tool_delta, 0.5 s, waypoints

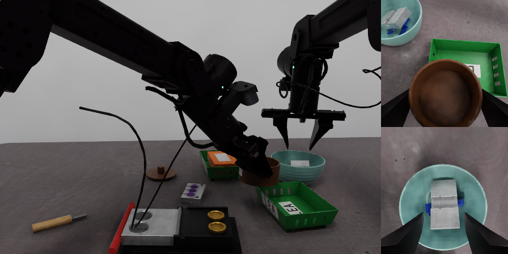R 245 214 720, 6 97 25, 98 0 -22, 47. L 123 214 585, 67 72 18, 27 -1 -96, 74. Camera 307, 0 23 97, 100 0 0

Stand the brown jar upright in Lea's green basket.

R500500500 L523524532503503499488
